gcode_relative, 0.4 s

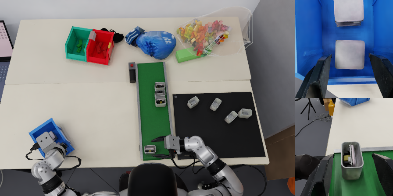R 202 -10 81, -3 95 -33, 100 3 0, 51. L 206 386 43, 38 30 -87, 61 -79 0, 50. Camera 30 8 1008, 39 1 -92, 0 -100 -1

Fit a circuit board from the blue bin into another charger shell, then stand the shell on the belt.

T1 G91 G1 X46.8 Y-69.5 Z12.1 A-0.1 B0.1 C-33.1 S51.7
T2 G91 G1 X-0.4 Y1.1 Z-1.2 A-0.2 B0.9 C-0.3 S22.2
